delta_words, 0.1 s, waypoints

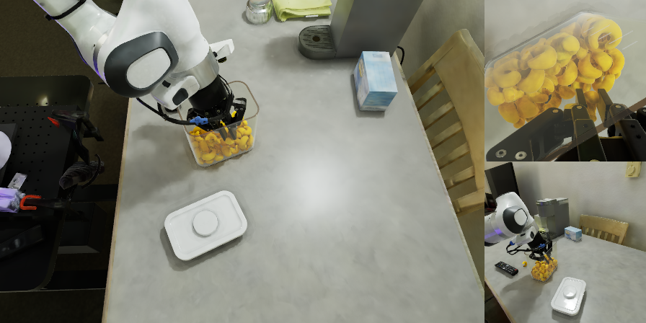R -28 620 386, 32 94 -15, 95 -32 -1, 18. Camera 691, 0 89 45, 100 0 0

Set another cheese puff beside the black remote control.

R up 3 tipleft 1
